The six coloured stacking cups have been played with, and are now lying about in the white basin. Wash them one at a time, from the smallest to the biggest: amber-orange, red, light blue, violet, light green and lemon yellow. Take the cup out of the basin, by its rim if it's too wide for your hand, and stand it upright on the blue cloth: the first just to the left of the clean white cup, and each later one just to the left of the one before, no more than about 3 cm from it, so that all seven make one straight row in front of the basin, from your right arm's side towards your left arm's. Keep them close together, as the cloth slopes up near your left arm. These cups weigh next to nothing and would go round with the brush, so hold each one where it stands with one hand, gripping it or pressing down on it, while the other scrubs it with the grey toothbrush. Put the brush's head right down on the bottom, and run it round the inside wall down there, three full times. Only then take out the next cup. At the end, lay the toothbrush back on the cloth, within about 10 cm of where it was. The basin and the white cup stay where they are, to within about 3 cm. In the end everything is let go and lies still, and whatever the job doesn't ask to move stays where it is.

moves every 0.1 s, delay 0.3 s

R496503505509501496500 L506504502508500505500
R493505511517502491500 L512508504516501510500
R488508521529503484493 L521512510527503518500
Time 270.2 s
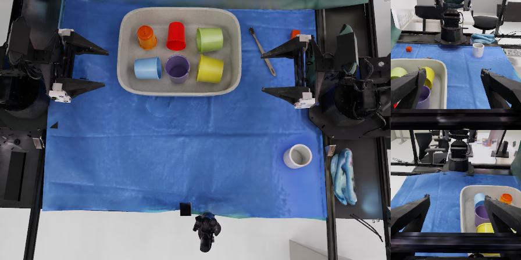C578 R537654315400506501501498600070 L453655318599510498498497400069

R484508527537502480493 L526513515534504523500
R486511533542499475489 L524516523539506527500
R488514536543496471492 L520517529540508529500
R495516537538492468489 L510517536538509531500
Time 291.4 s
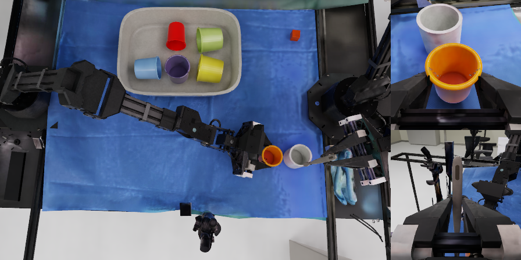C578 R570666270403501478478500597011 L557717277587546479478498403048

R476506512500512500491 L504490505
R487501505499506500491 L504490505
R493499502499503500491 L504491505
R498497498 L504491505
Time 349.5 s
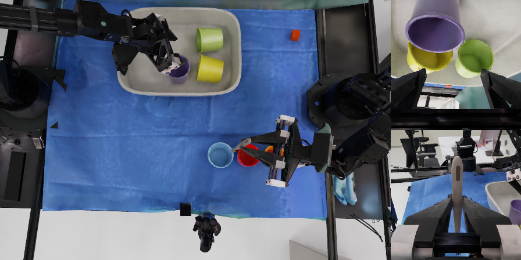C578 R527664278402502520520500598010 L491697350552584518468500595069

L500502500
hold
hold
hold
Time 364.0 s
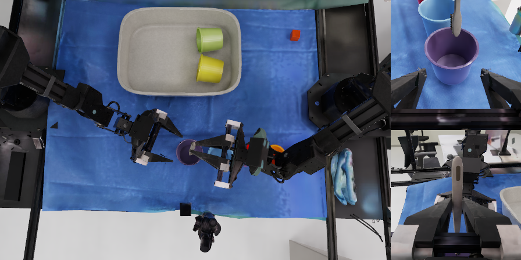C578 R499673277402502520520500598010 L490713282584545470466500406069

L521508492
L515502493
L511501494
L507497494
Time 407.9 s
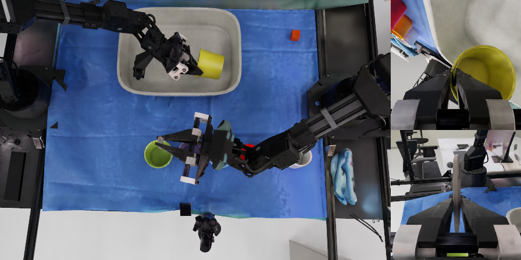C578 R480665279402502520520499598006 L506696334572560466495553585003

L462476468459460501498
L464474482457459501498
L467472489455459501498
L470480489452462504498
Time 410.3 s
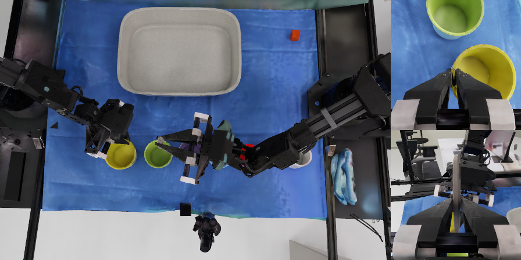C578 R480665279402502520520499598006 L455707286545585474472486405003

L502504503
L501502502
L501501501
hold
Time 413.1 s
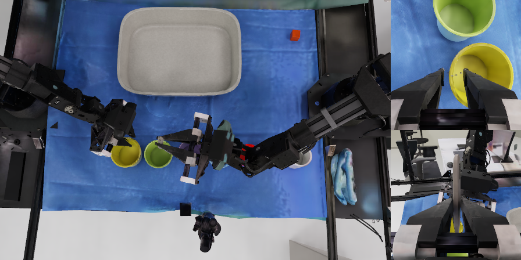C578 R480665279402502520520499598006 L457712288547584473472485405023

R491503499 L496468500502505480527
R481505499 L500474494503509464509
R466508498 L499485488503509466500
R472503502 L493492480498512477500
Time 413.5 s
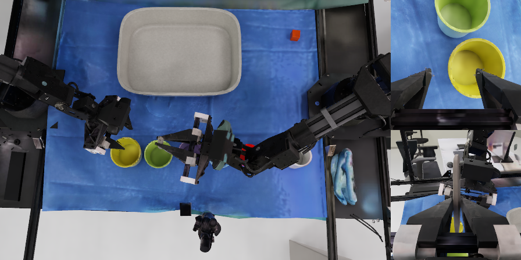C578 R480665279402502520520499598006 L454706289550582473472485405059

R467505502 L489498473496517480500
R459507501 L490503477498514486500
R451510500 L491508483499510492500
R457507502 L495507492499504498500
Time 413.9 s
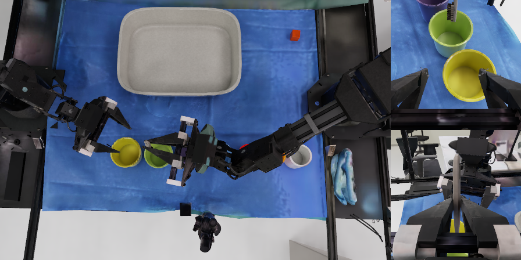C578 R472669278402503519519499598006 L454701285572561467461497408064

R465503502 L497504497
R479498502 L498503498
R490495502 L498502497
R495492503 L499502498
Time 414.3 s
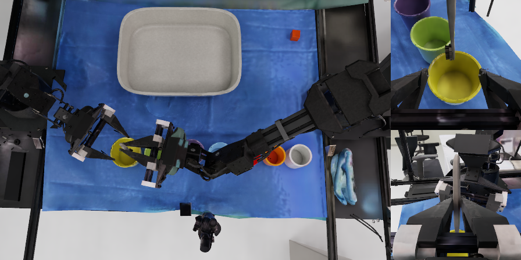C578 R457674277402503519519499598006 L452702281574553459452500412064

R497493504 L498502499
R497492504 L499501498
R497493504 L499501498
R498494503
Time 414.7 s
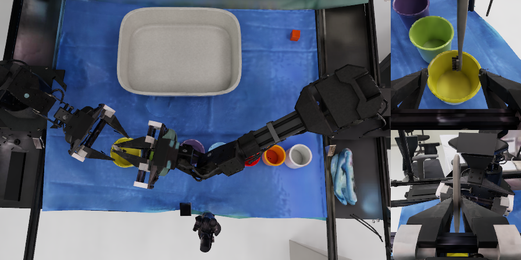C578 R454675277402503519519499598006 L452702281574553459452500413064

R499494503
R500497501
R500497500
R500497500
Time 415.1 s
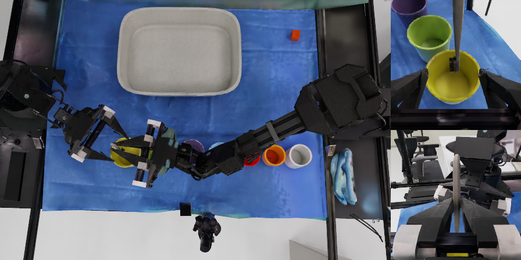C578 R454674278402502520520500598006 L452703280574553458451500413064

R500497500
R500497500
R500498500
R500497500
R501498499
R500498500
hold
R500498501
R500498500
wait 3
R500498501
hold
L501504500
L501508501
R504506500 L502512501
R508512502 L502513503
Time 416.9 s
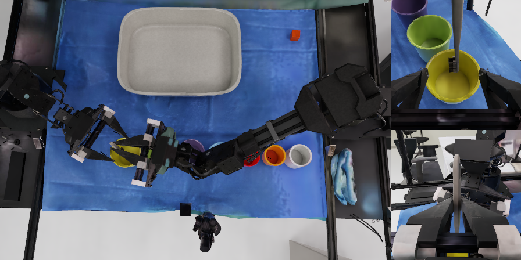C578 R453673278402502520520500598006 L452703280574553458451500413064

R508526502 L502511503
R506538500 L502507504
R503550499 L500504504
R503559498502499497495 L500503505
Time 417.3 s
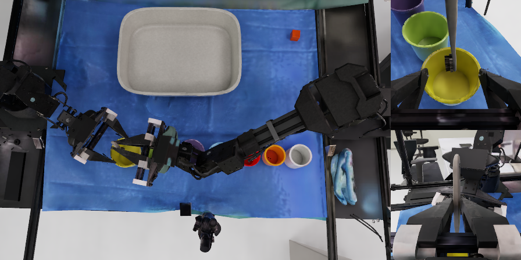C578 R454674279402500520520501598006 L452706279573553457450500413064

R503553498502499497495 L500502505
R504543498502499497495 L499502504
R504533498502500497495 L499503504
R504527498502500497495 L499503504
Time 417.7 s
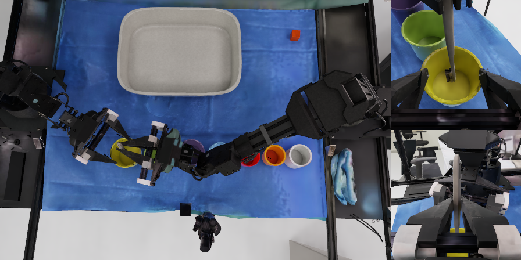C578 R454684279402499520520502598006 L453707279574553457450500413064

R504523498501500497495 L499503504
R504520497501499497495 L499502503
R504517496 L500501503
R504517496501499497495 L500501502
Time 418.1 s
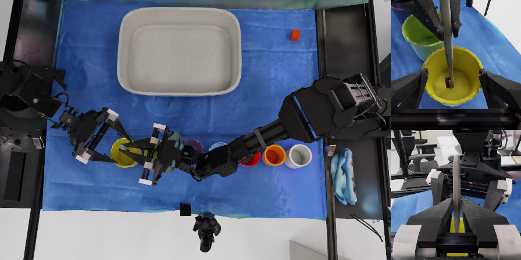C578 R454689279402499521521501598006 L453707280574552457450500413064

R504517497501499497495 L499502502
R504517496501499497495
R503515497
R503510498
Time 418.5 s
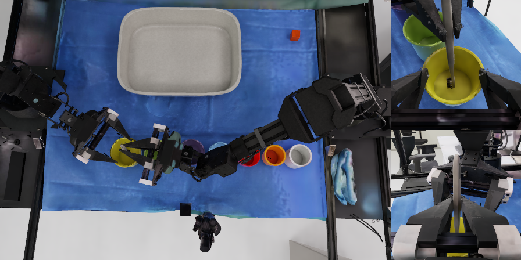C578 R454690279402499521521501598006 L453707280574552458450500413064

R502505498
R502504498
R501504498
R501503499
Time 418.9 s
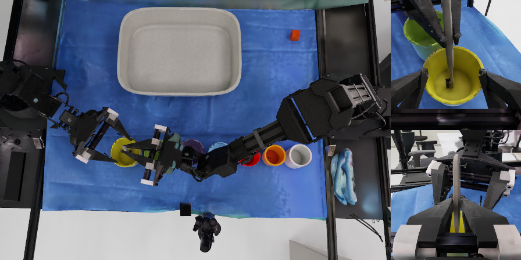C578 R455693279402501520520500598006 L453707280574552458450500413064

R501504499
R501504499
R501503499
R501503499
hold
R500502499
hold
hold
R500502499
R501503499
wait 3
R492491495498500500495
R485481491496500500495
R482487485495500501495
R481490481493500504495
R476488497498500505495
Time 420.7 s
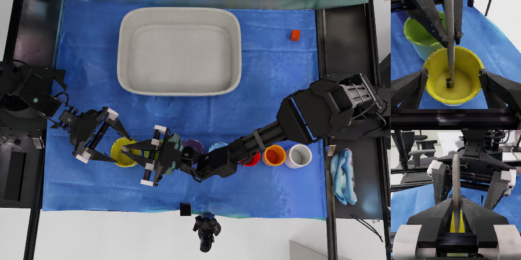C578 R454693279402502520520501598006 L453707280574552458451500413064

R470486514503500505495
R482486532508501502495
R495483541510502501495
R515482537509503500496
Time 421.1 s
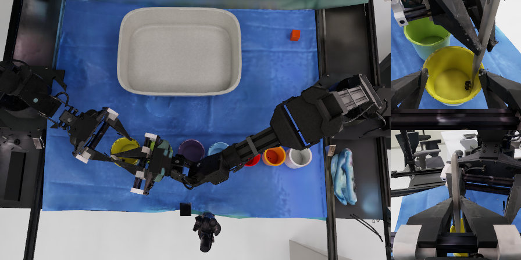C578 R448693274402502519519504598006 L453707280574552458450500413064

R529482533507504499496
R532483513501503500496
R530486494496503501496
R512488479491502503496
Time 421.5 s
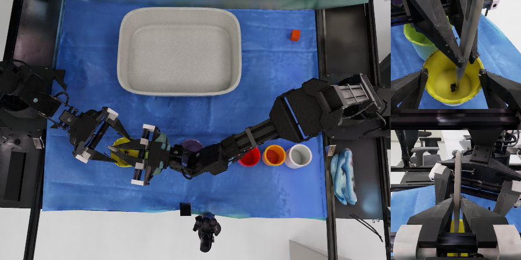C578 R450693280402503517517495598006 L453707280574552458450500413064

R496490470488501505496
R475489479490501507496
R461490490493500507496
R460487511499501506496
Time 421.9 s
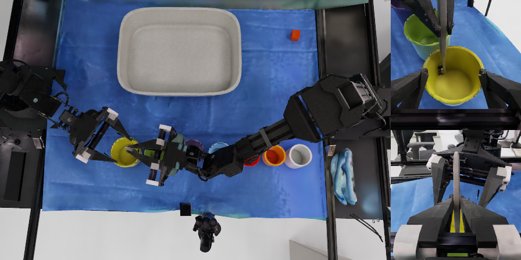C578 R458693278402506520520498598006 L453707280574552458451500413064

R463485527504501504496
R483484535509501502496
R499483544511502501496
R516481543509504500496
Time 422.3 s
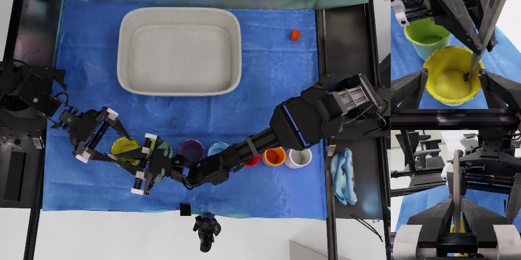C578 R448693273402502519519505598006 L453707280574552458451500413064

R529480537506505500496
R531482510500504501496
R527483488494502502496
R509486477491502504496
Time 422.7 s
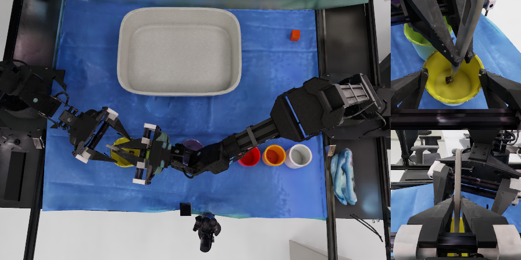C578 R451694281402504517517494598005 L453707280574552458450500413064

R492488471488501506496
R472489480491500507496
R459489493494501507496
R460486513500501506496
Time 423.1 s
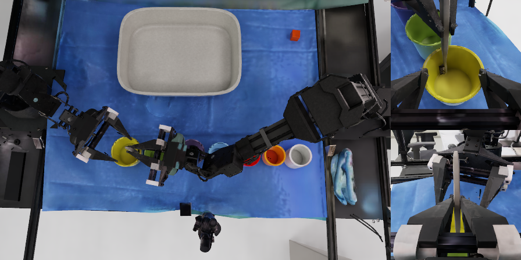C578 R458693277402506520520499598006 L453707280574552458451500413064

R466484527505501504496
R487482535509501502496
R503480542511502501496
R519479541508504500496
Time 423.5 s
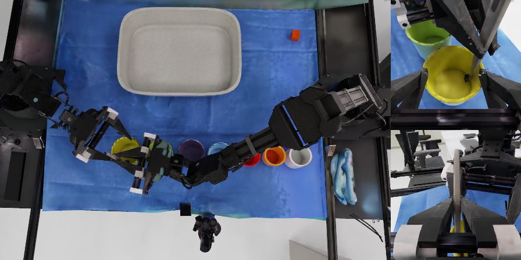C578 R447694274402502518518504598005 L453707280574552458451500413064

R531480531505505500496
R531483504499503501496
R525482485493502503496
R506485474490501505496 L500500498
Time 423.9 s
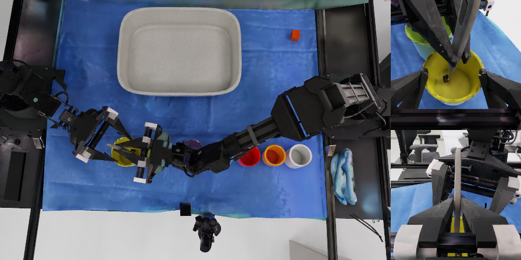C578 R451694281402504518518494598005 L453707280574552458451500413064

R489488470488501506496 L500500498
R470487482492501507496 L500500498
R458488496496501507496 L500500497
R461486515501501506496 L499500498
